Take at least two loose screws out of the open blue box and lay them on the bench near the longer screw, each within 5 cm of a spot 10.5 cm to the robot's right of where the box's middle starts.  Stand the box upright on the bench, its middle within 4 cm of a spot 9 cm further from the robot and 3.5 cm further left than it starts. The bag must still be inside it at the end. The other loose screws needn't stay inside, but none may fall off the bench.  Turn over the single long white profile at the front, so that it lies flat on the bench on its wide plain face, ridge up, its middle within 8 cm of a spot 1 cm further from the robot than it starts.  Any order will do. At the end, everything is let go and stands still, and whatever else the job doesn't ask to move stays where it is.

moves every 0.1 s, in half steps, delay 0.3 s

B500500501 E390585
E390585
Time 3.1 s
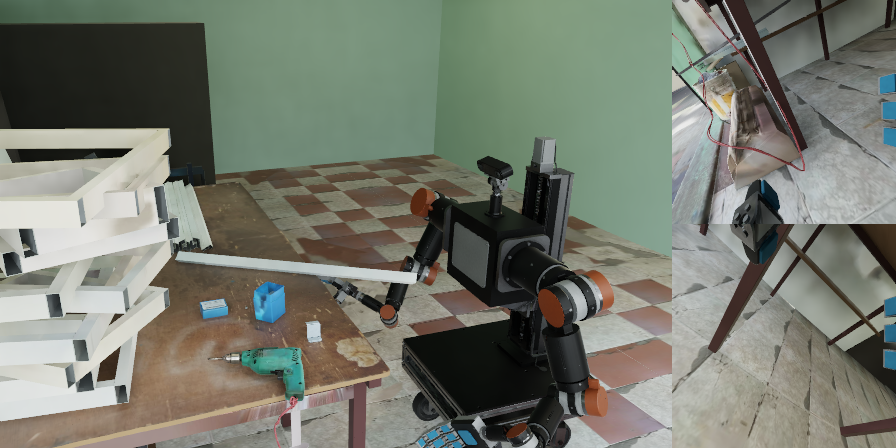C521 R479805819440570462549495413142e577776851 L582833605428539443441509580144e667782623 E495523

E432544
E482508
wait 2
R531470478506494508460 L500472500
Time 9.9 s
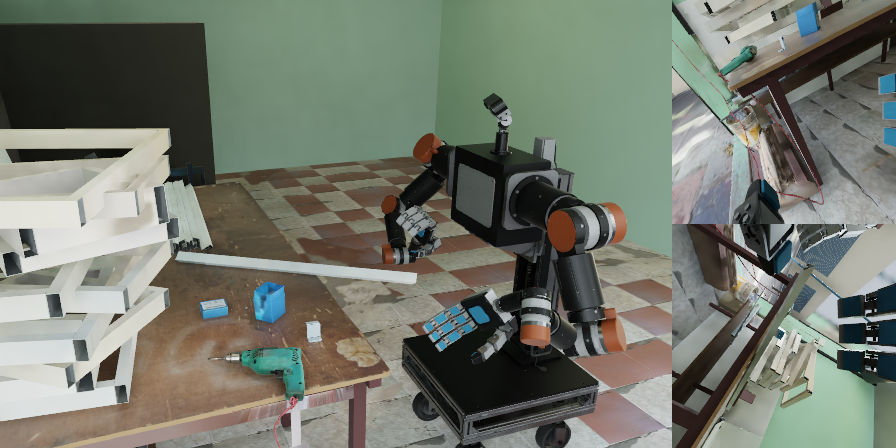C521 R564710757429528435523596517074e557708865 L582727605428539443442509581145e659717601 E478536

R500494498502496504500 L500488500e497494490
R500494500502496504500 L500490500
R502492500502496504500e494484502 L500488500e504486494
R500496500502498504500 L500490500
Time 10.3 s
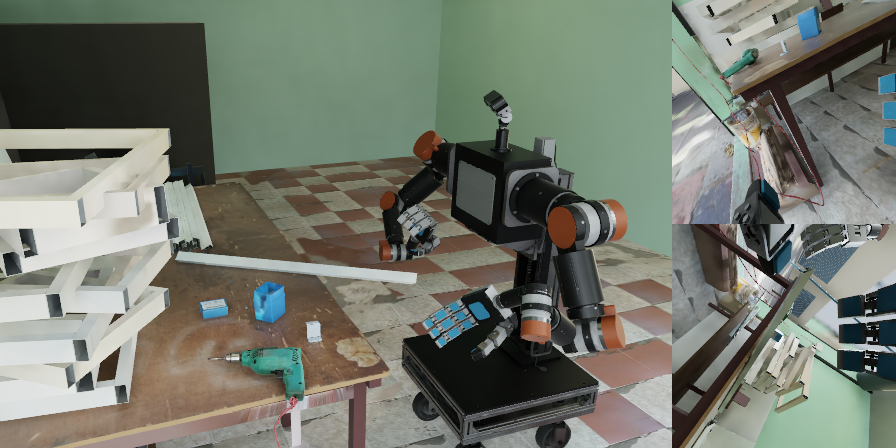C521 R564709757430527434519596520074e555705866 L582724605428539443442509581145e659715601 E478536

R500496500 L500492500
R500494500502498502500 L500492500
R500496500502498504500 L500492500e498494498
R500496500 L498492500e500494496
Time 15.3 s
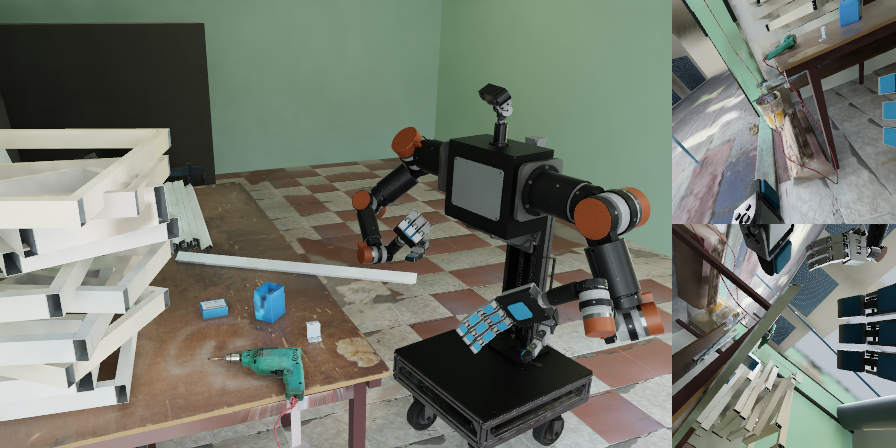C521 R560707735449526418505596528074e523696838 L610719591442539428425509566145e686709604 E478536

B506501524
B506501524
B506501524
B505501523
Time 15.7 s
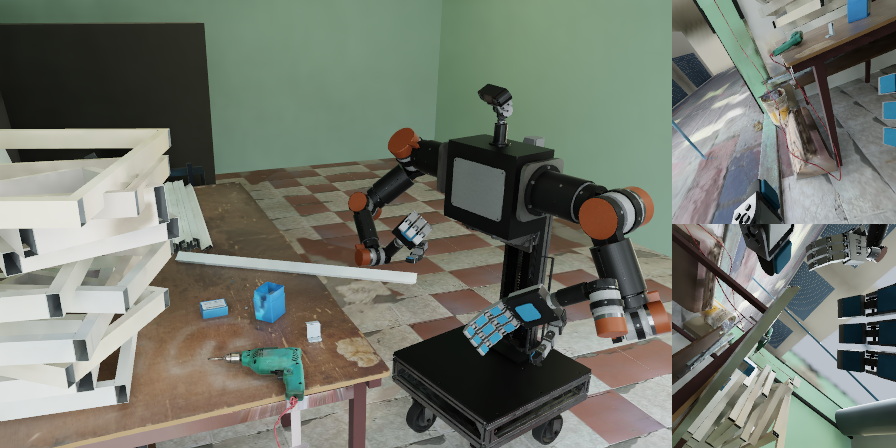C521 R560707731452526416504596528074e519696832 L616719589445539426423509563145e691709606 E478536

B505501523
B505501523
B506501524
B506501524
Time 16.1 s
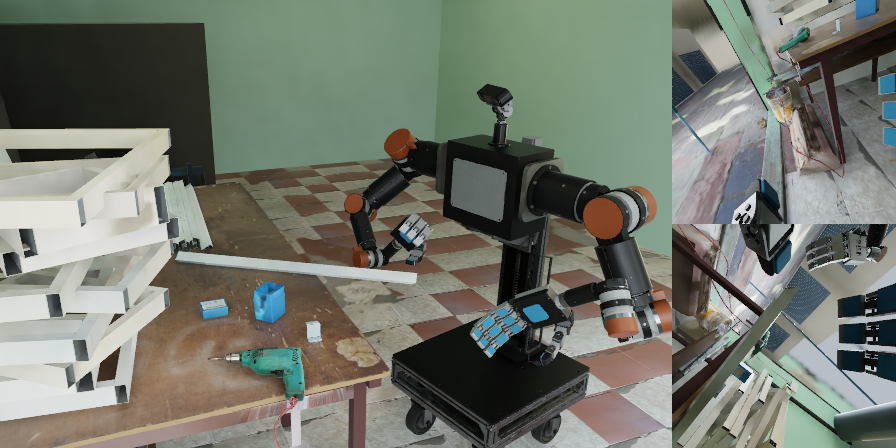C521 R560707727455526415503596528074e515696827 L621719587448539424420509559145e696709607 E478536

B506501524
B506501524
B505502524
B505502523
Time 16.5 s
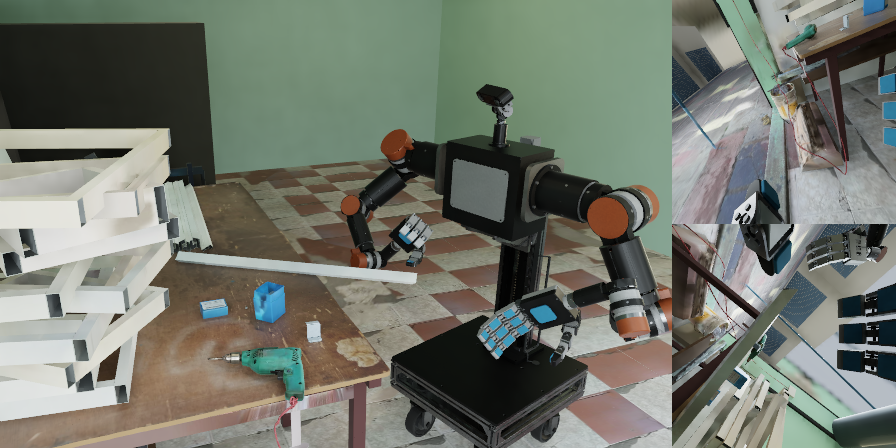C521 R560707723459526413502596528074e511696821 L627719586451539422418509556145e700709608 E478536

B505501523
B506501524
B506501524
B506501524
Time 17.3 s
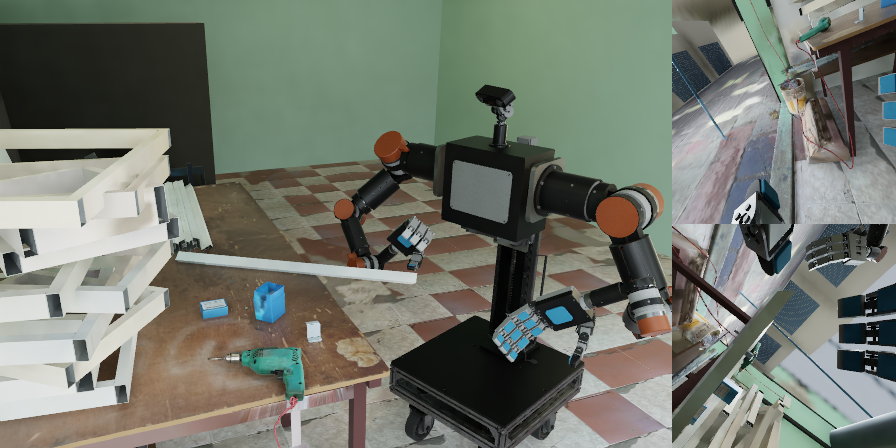C521 R560707715466526410500596528074e504696809 L638719584457539418414509550145e709709612 E478536

hold
hold
hold
hold
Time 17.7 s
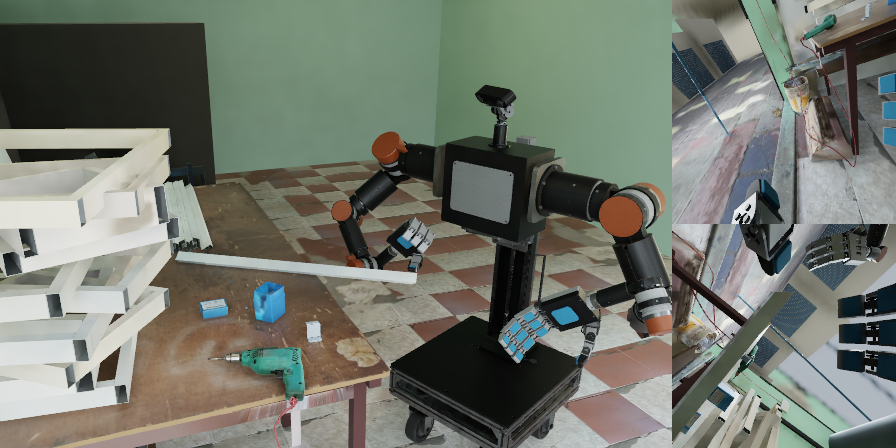C521 R561707713468526409499596528074e502696806 L641719583459539418413509548145e712709613 E478536

hold
R493502491
R486506481
R483506478
R483506478
R485506479
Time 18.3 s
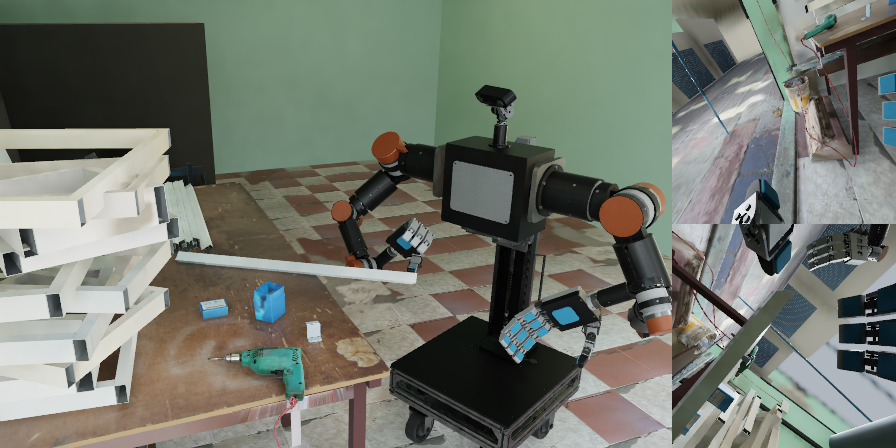C521 R559707711468527409499596528074e502696804 L641719583459539418413509548145e712709613 E478536

R485504479
R484504481500498500500
R486504481
R487504484
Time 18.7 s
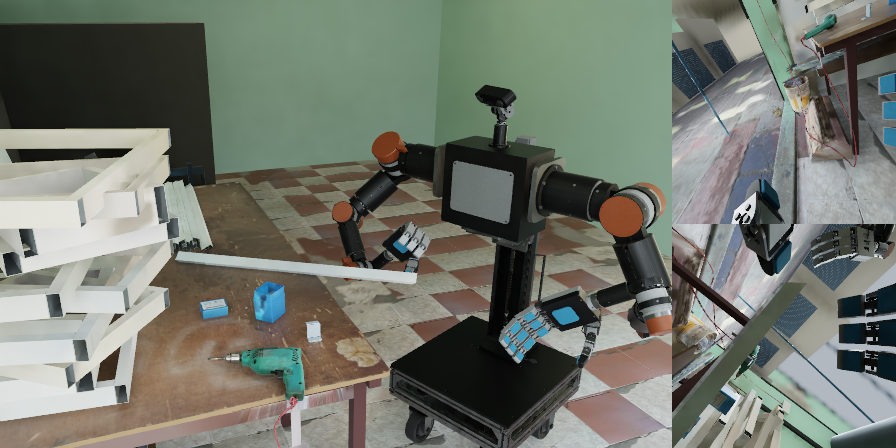C521 R556709707468527409499596529074e503696801 L641719583459539418413509548145e712709613 E478536

R489504485
R488504487
R491502490
R493502491
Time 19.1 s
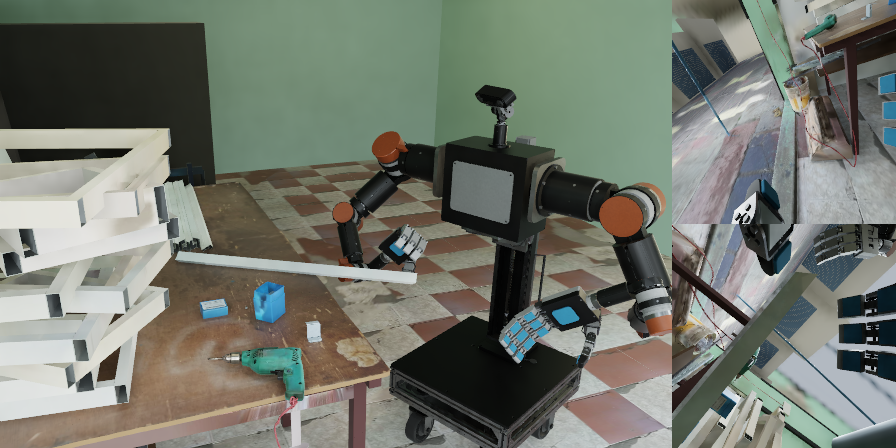C521 R553710703469527409499596529074e504696798 L641719583459539418413509548145e712709613 E478536

R493502491
R493502491
R495502491
R495500491
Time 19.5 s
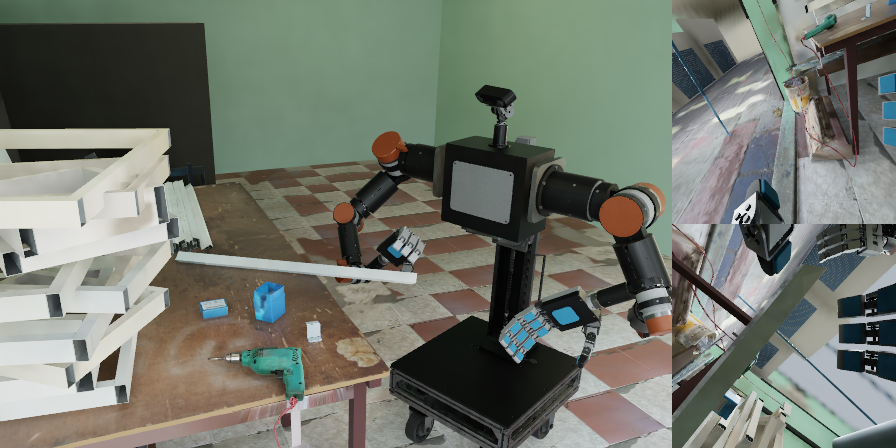C521 R551711701469527409499596529074e504696796 L641719583459539418413509548145e712709613 E478536

R495500491
R496502494
R496500494
R496500494
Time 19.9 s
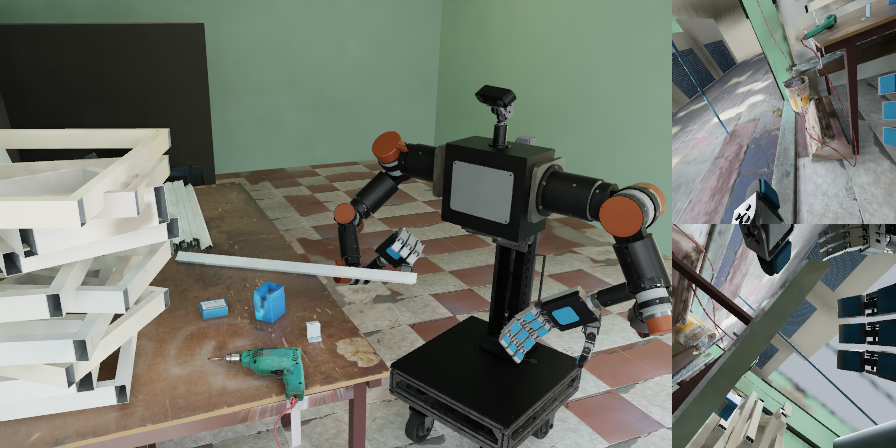C521 R550711699469527409499596529074e505696795 L641719583459539418413509548145e712709613 E478536

R497500497
R497500497
R497500497
R497500497
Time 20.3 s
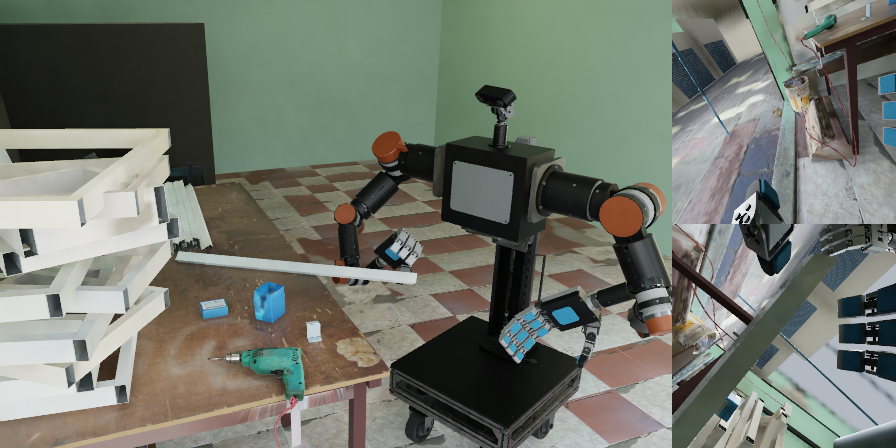C521 R549712698469527409499596528074e505696794 L641719583459539418413509548145e712709613 E478536

R497500497
R498500495
R498500495
R497500497
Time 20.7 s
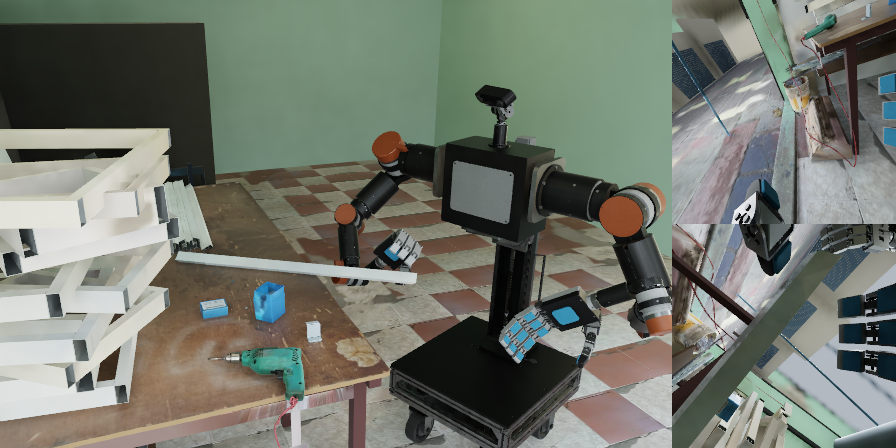C521 R548712698469527409499596528074e505696793 L641719583459539418413509548145e712709613 E478536

R497500497
R497500497500498500500
R497500497
hold
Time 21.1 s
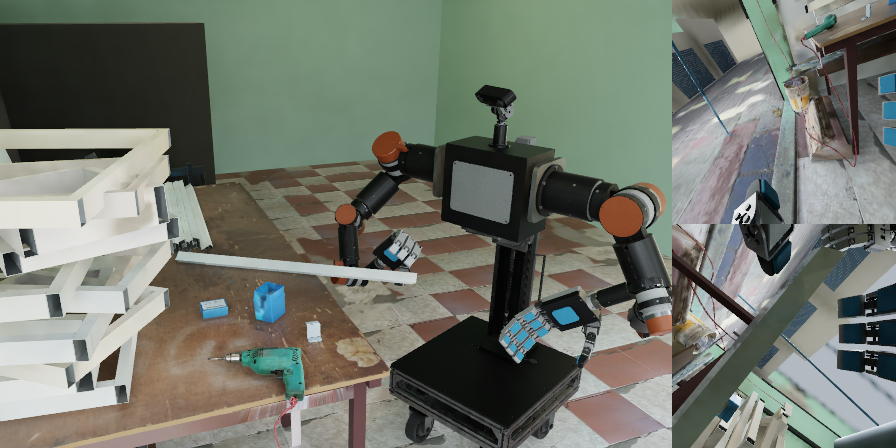C521 R548712697469527409499596528074e506696792 L641719583459539418413509548145e712709613 E478536

hold
hold
hold
hold
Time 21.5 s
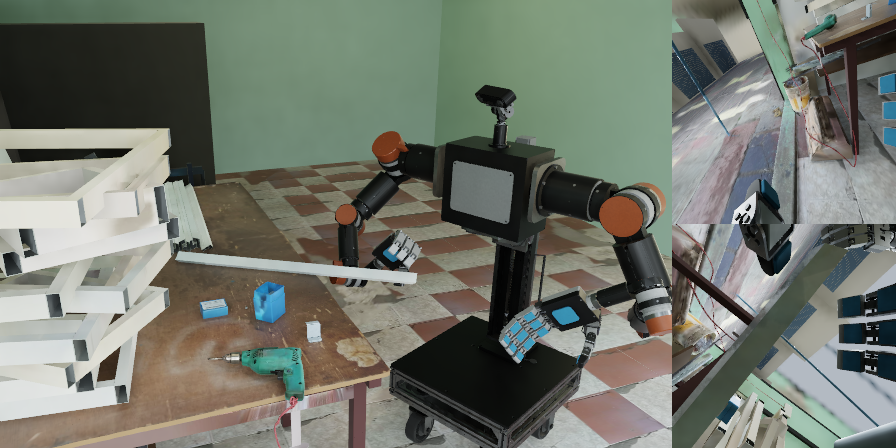C521 R547712696469527409498596528074e506696792 L641719583459539418413509548145e712709613 E478536

R501500498500500500460
R501500498500500500460
R500500500500500500489
R500500500500500500479
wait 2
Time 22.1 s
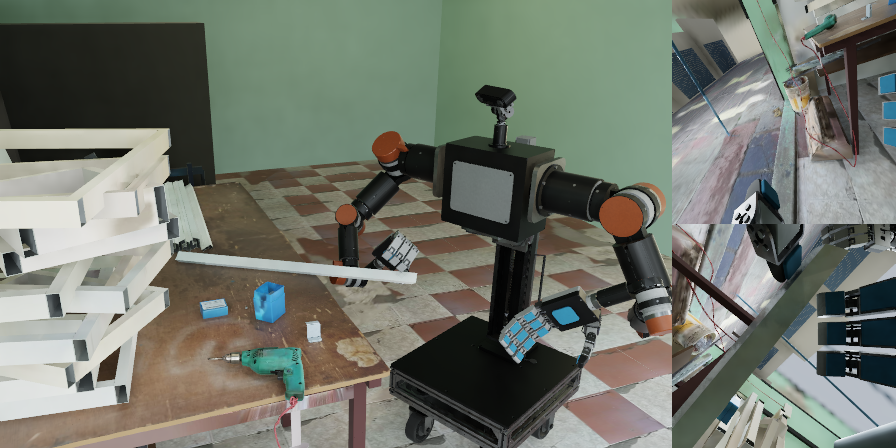C521 R547712696469527409498596528016e506696792 L641719583459539418413509548145e712709613 E478536

hold
hold
hold
hold
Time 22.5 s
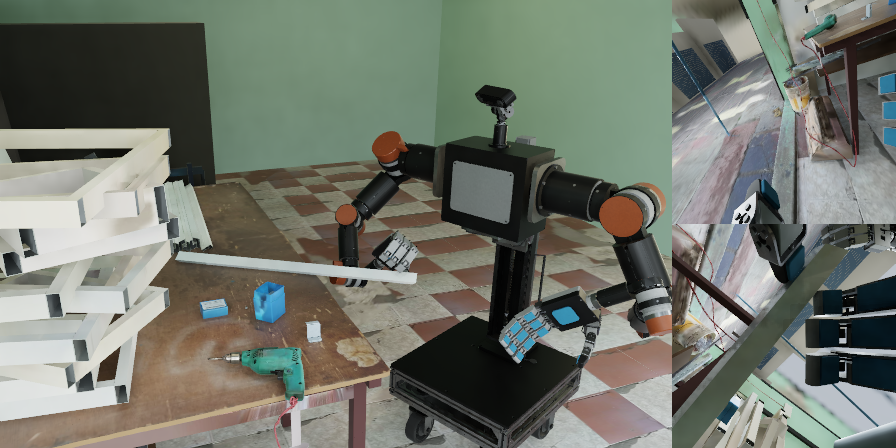C521 R547712696469527409498596528011e506696792 L641719583459539418413509548145e712709613 E478536

hold
R500490500515500495500
R499482497531500493500
R494478498533500492500
R494478498533500492500
R496482498535500493500
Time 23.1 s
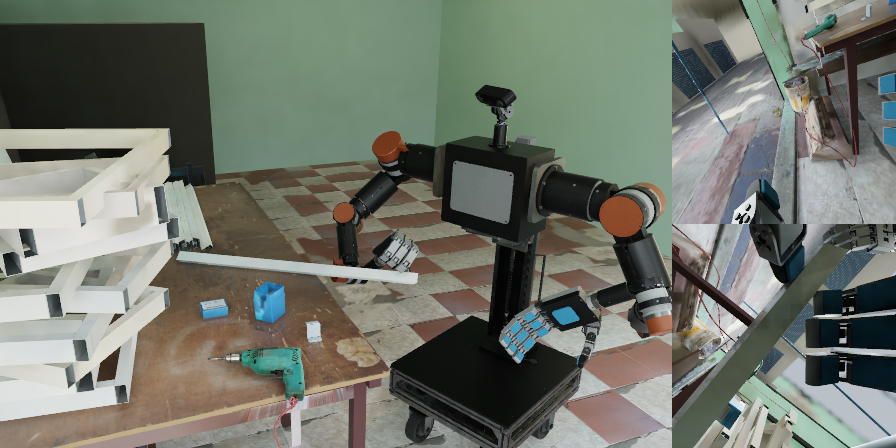C521 R548711696471538413501592540012e501692796 L641719583459539418413509548145e712709613 E478536

R496486498535500493500
R497490497533500492500
R495492496533500492500
R497492497533500492500
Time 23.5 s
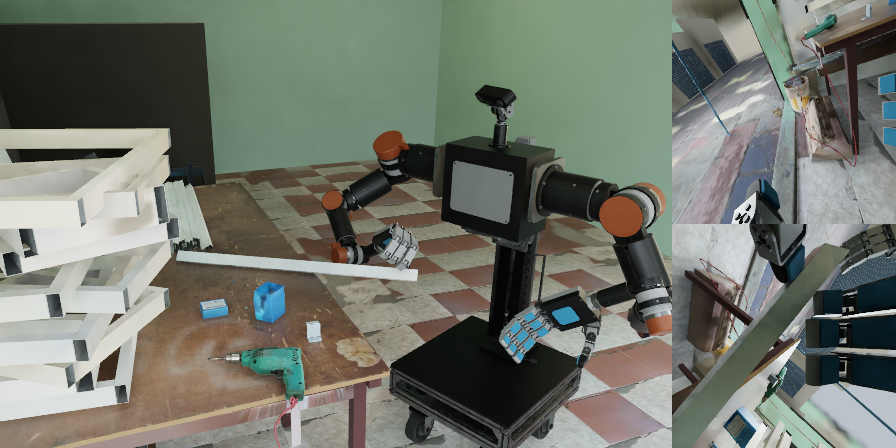C521 R547708695474563426506577563012e491683803 L641719583459539418413509548145e712709613 E478536

R497492497533500494500e487480521
R498494495535500495500e491484518
R496492494535502493500
R498494495533500492500
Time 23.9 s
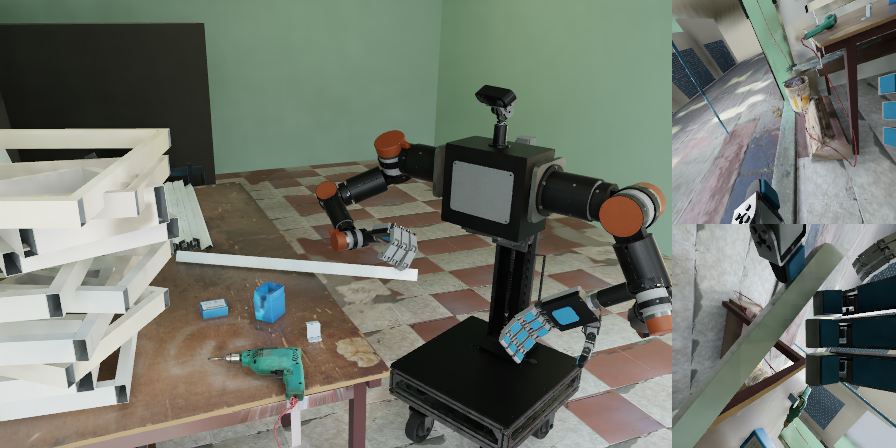C521 R547708694479583449510554584012e486675806 L641719583459539418413509548145e712709613 E478536

R498496495533500492500
R498496495533500494500e494482482
R500494496533500494500e495480476
R497494492533500494500
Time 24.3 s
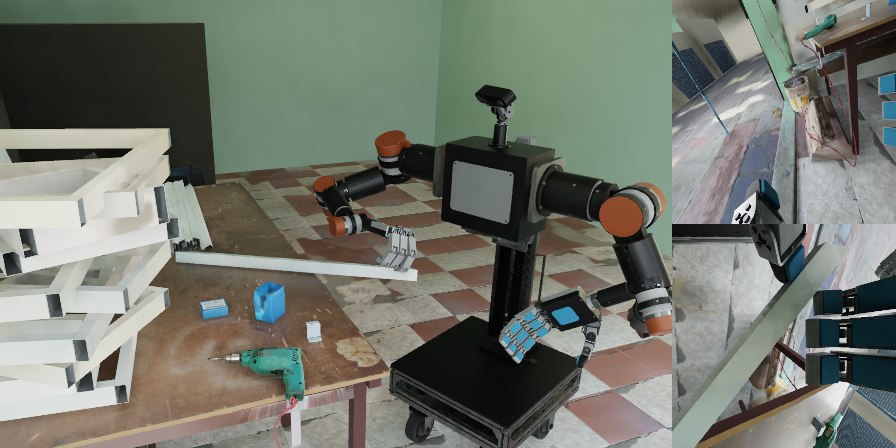C521 R546708693484594471513532594012e484671805 L641719583459539418413509548145e712709613 E478536

R499496493533498492500
R498498495532504496500
R498492495516504498500 L501496503
R499494497505494498500e503440486 Le517456537
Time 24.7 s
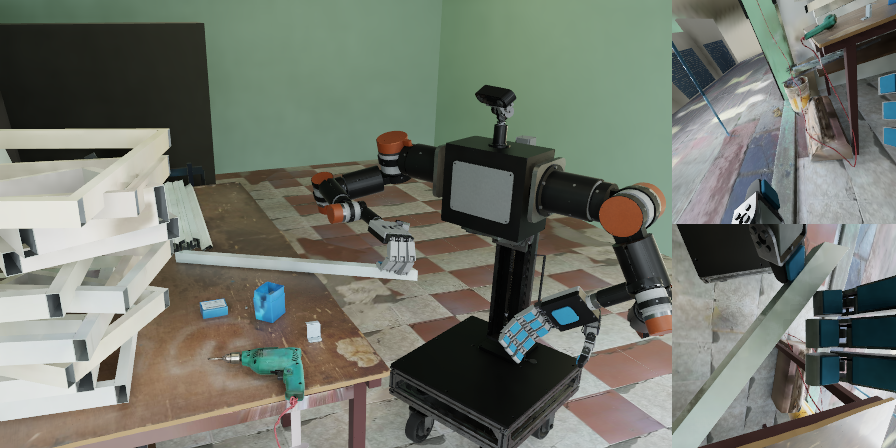C521 R547709693490599497515505599012e482665799 L641719583459538417413509548145e713708613 E478536

R500502500512502496500e508422475 L498504499e523440549
R498500499512500496500e510402471 L500506500e520426562
R492490492506490500500e509392473 Le517416563
R494494498508488501500e510394471 Le518414561
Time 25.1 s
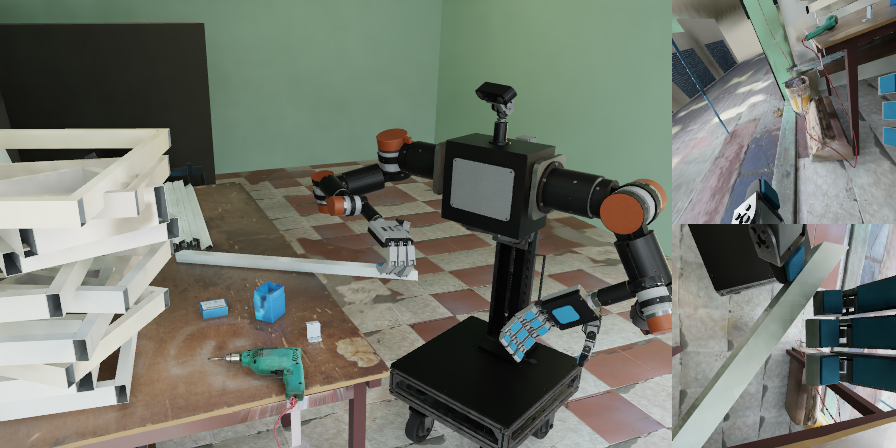C521 R547709693493599508518493598012e483660795 L641719583459539417413509548145e715705614 E478536

R498498499514496497500e511410468 L502508501e512428555
R498500499514496497500e510420470 L501516498e507438557
R497492497506494500500e507430477 L502510501e506444548
R496492498505494504500e507448483 L501510503e505460535
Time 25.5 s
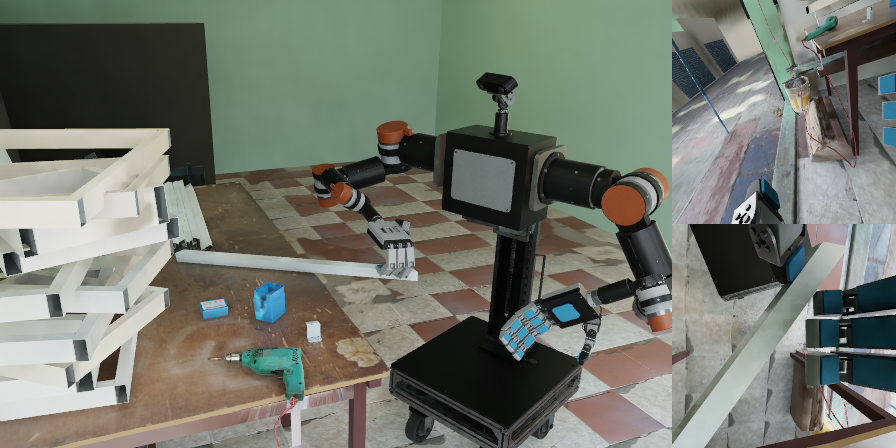C521 R547709692495599511519490598012e484653792 L641717583459539417413509548145e717699618 E478536

R498492499503496503500e505468489 L501514503e503476525
R500494500 L502516501
L501520498
L500518500
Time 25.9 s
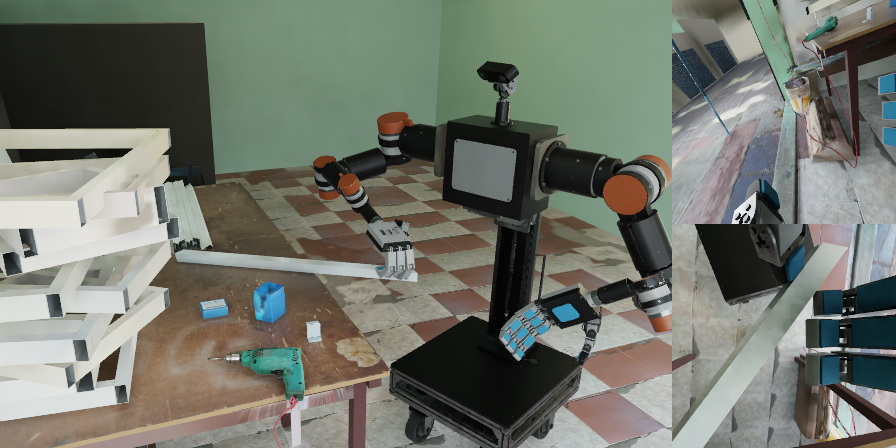C521 R547708692494599513516488598012e485646790 L641716583459539417412509547145e717694622 E478536

L499514502
L500508500
hold
hold
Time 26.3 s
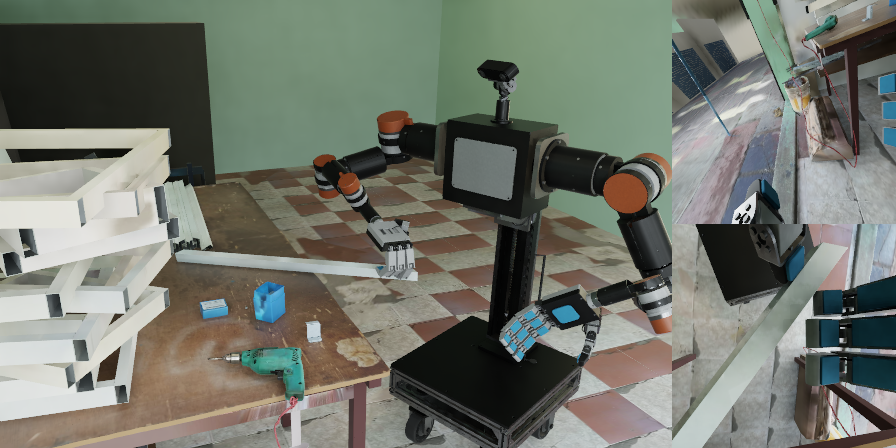C521 R547708692494599513516488598012e485645790 L641718583459539417412509547145e717693623 E478536

hold
hold
hold
hold
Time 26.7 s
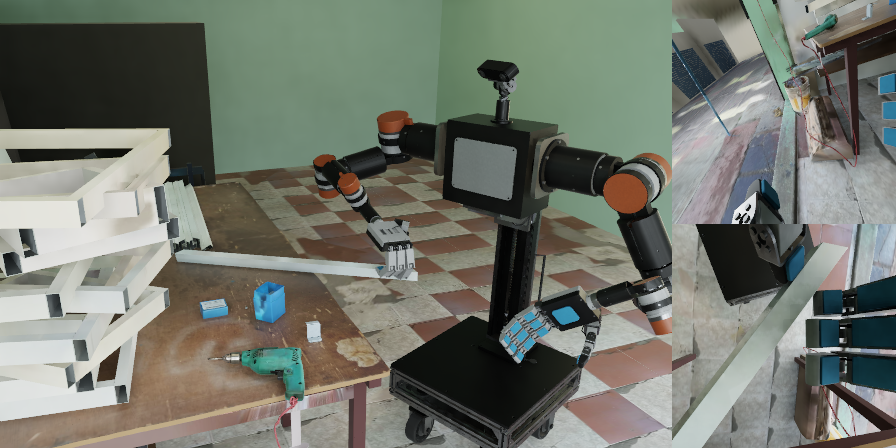C521 R547708692494599513516488598012e485645790 L641719583459539417412509548145e717693624 E478536

hold
hold
hold
hold
Re499502502
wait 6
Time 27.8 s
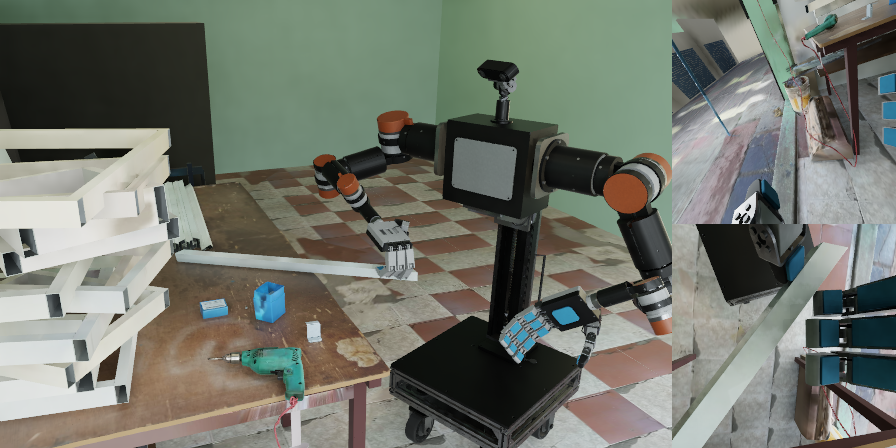C521 R547708692494599514516488598012e485645790 L641719583459539417412509548145e717693624 E478536

hold
R506500500
R512500503
R514498503500502500500
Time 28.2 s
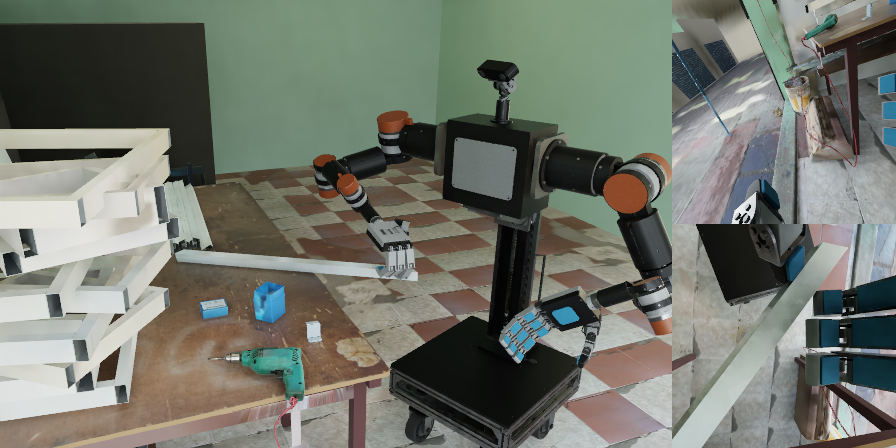C521 R547708692494599513516488598012e485646790 L641719583459539417412509548145e717693624 E478536

R512498503
R512500503
R510500502
R507498503e505518509
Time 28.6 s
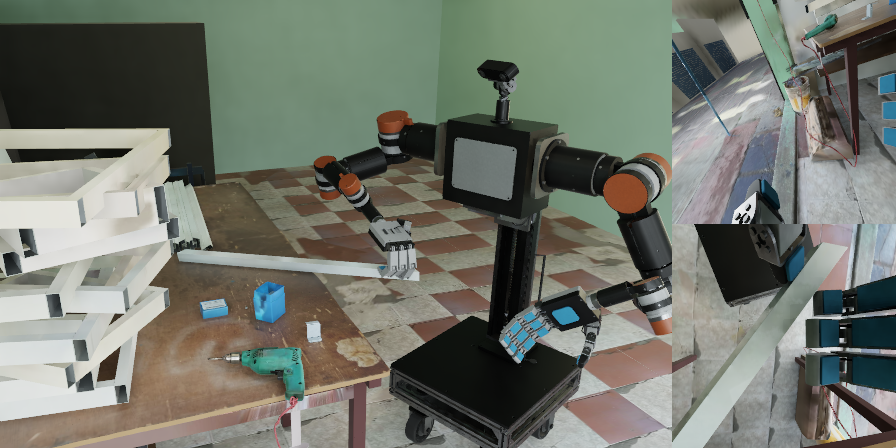C521 R549708692494599514517487598012e485647790 L641719583459539417412509548145e717693624 E478536

R506498502e506520511
R508500501502504496500
R508500501
R508498501
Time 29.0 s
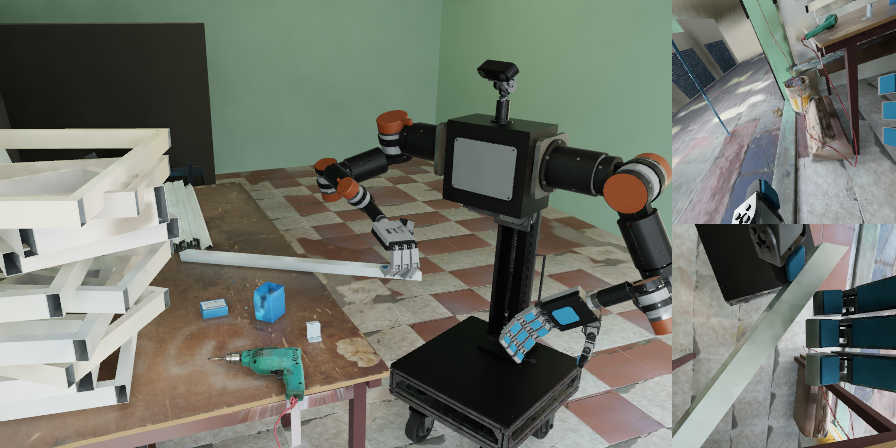C521 R550708693493599513517488598012e486650790 L641719583459539417412509548145e717693624 E478536

R506500502
R506500502
R506498502
R504498500
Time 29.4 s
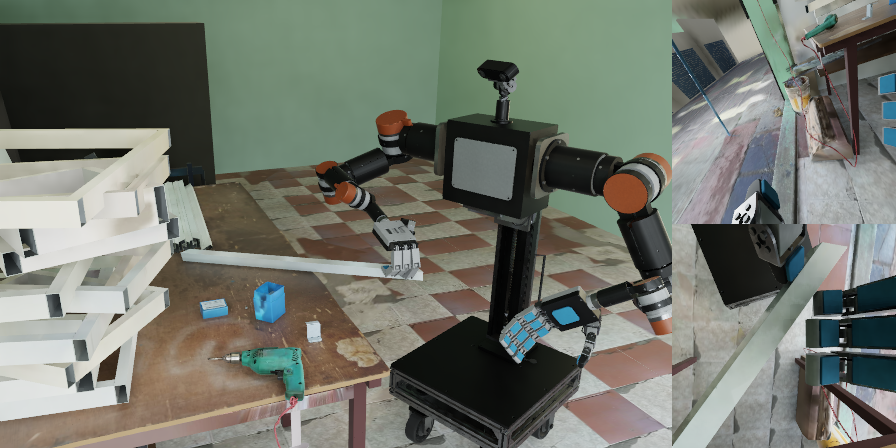C521 R552708693494599514518488598012e487653791 L641719583459539417412509548145e717693624 E478536

R504500500
R506500502500502500500
R506500502
R506498500
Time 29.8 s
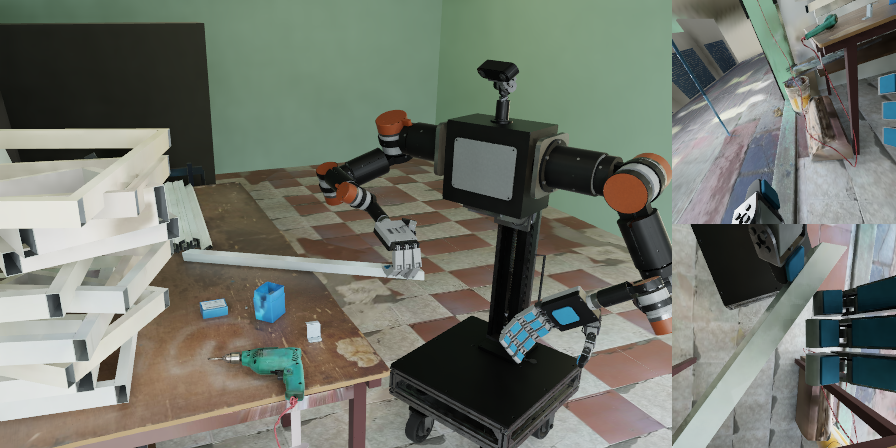C521 R553708693494599514518488598012e488654792 L641719583459539417412509548145e717693624 E478536

R506498500
R506500502
hold
hold
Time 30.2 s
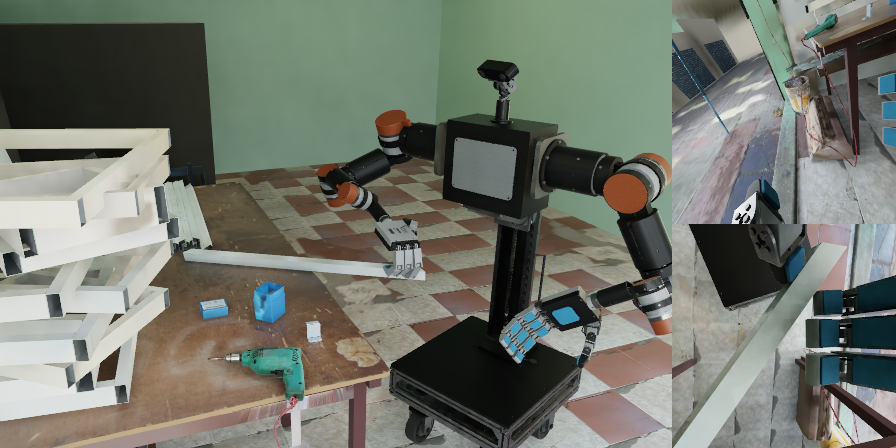C521 R554708693494599514519488597012e489656792 L641719583459539417412509547145e717693624 E478536

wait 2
Re510522513
Re522546524
R504500502502502494500e532556528
R503500499501504492500e539560527
